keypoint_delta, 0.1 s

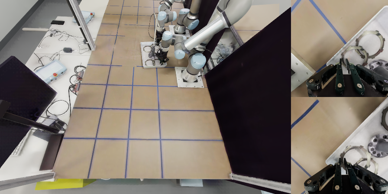R 170 876 1153, 0 100 1, -64 0 -77, 13. L 194 880 868, 1 100 0, -77 0 63, 18. Camera 914, 3 88 47, 100 -3 0

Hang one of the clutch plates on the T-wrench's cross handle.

R499499501492501489509501509 L500500500504500497497500503
